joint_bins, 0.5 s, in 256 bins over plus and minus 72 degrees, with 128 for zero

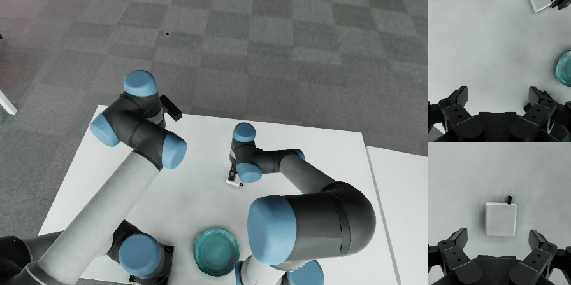R joints -168 -83 128 -134 -90 118, 393 -32 85, -1 0 -100, -96 28 1, 85. L joints -205 -118 114 -87 -90 18, 325 247 344, 1 -1 -100, -68 -73 1, 85. Camera -119 34 1089, 54 4 -84, 11 -99 3

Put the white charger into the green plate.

128 139 134 111 128 128 255 128 128 128 128 128 128 255
